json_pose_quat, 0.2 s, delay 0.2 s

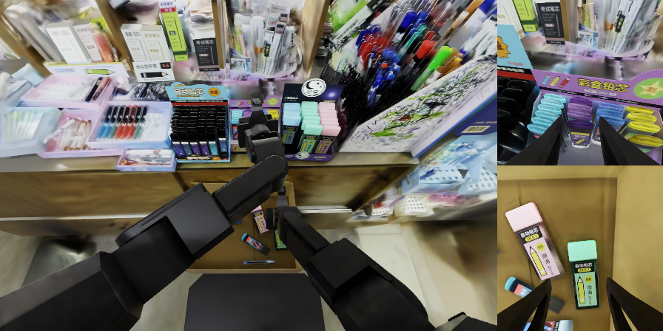R 449 -85 93, 23 0 -97, -1 -100 0, 57. L 642 16 413, 91 18 -38, 19 -98 -1, 38. Base. Camera 218 25 882, 50 0 -86, 0 -100 0
{"right": {"position": [0.449, -0.085, 0.093], "rotation": [0.001, -0.994, 0.004, -0.114], "gripper": 0.057}, "left": {"position": [0.642, 0.016, 0.413], "rotation": [0.058, -0.827, -0.077, -0.554], "gripper": 0.038}, "base": [0.000, 0.000, 0.000]}

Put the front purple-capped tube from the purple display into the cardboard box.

{"right": {"position": [0.439, -0.087, 0.129], "gripper": 0.058}, "left": {"gripper": 0.023}}
